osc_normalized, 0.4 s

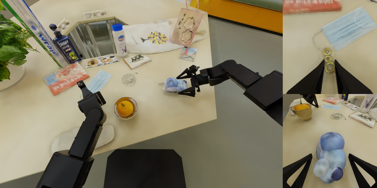R 572 -180 41, 5 84 -54, 100 -7 -2, 99. L 482 271 19, 47 32 -82, 56 -83 0, 27. Base. Camera 219 23 549, 50 0 -86, 0 -100 0

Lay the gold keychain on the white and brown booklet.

[-0.054, -0.278, 0.462, -0.049, -0.001, -0.134, -1.00, 0.242, -0.176, 0.294, 0.008, -0.056, -0.212, 0.57, 0.000, 0.000, 0.002]
